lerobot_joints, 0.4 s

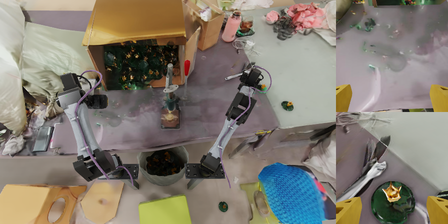R joints -32 148 115 8 0 0, 595 -594 79, 77 -47 -43, -52 -85 0, 62. L joints 24 72 84 -73 12 21, 269 312 285, 52 0 -85, 1 -100 0, 75. Camera -192 -19 1002, 49 -2 -87, -1 -100 1
{"right_j1.pos": -31.6, "right_j2.pos": 148.2, "right_j3.pos": 114.9, "right_j4.pos": 7.7, "right_j5.pos": -0.1, "right_j6.pos": 0.2, "right_grip.pos": 67, "left_j1.pos": 24.4, "left_j2.pos": 72.3, "left_j3.pos": 84.1, "left_j4.pos": -73.0, "left_j5.pos": 12.2, "left_j6.pos": 20.8, "left_grip.pos": 81}

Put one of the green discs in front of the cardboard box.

{"right_j1.pos": -31.4, "right_j2.pos": 157.8, "right_j3.pos": 127.3, "right_j4.pos": 1.8, "right_j5.pos": 0.3, "right_j6.pos": 0.3, "right_grip.pos": 59, "left_j1.pos": 24.4, "left_j2.pos": 72.3, "left_j3.pos": 84.1, "left_j4.pos": -73.0, "left_j5.pos": 12.2, "left_j6.pos": 20.8, "left_grip.pos": 81}
